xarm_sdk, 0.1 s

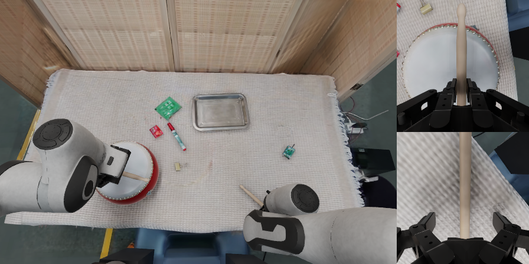R 282 -283 19, 0 0 -100, -77 64 0, 85. L 353 255 194, 0 0 -100, -98 21 0, 15. Camera 219 -14 889, 38 1 -92, 5 -100 2
right.set_servo_cartesian([282.4, -282.6, 19.0, 179.9, 0.2, -130.1])
right.set_gripper_position(849)
left.set_servo_cartesian([352.7, 254.8, 193.6, 180.0, -0.1, -102.2])
left.set_gripper_position(148)

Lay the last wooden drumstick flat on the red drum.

right.set_servo_cartesian([282.7, -282.6, 19.1, 179.9, 0.2, -130.1])
left.set_servo_cartesian([344.6, 262.7, 176.8, 179.9, -0.1, -104.7])
left.set_gripper_position(0)
